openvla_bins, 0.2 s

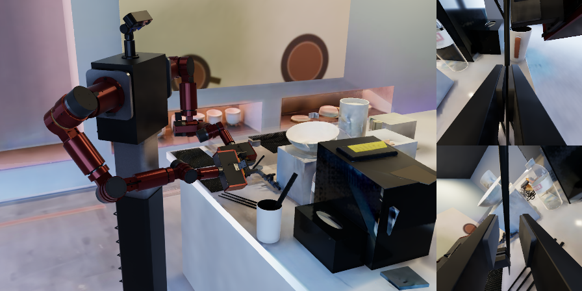R 132 85 1834, 85 -8 52, 31 88 -37, 23. L 117 109 1917, 39 68 -62, -90 15 -40, 3. Camera 915, 0 -94 -34

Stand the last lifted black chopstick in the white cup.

135 127 133 128 129 127 51 128 128 128 128 127 129 0
